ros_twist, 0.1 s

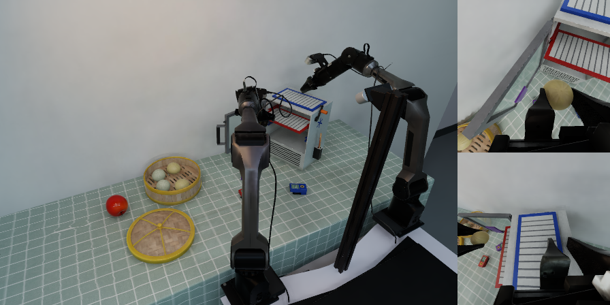R 502 -242 304, 63 32 -71, 35 -93 -11, 31. L 457 6 232, 43 -48 -77, -73 -68 1, 48. Camera -441 580 841, 73 -37 -58, -45 -89 0

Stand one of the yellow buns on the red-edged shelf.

right_twist: {linear: {x: 0.000, y: 0.000, z: 0.000}, angular: {x: 0.00, y: 0.00, z: 0.00}}
right_gripper: {position: 0.032}
left_twist: {linear: {x: 0.047, y: -0.121, z: 0.039}, angular: {x: -0.13, y: -0.15, z: 0.05}}
left_gripper: {position: 0.047}
